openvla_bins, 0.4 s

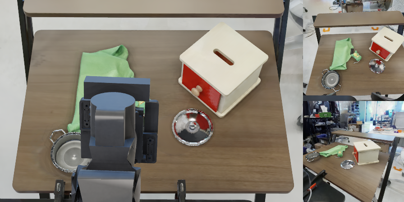R -50 62 843, 2 -37 93, 100 4 0, 68. Camera 1056, 0 -50 -87

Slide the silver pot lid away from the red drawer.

144 126 163 127 136 140 205
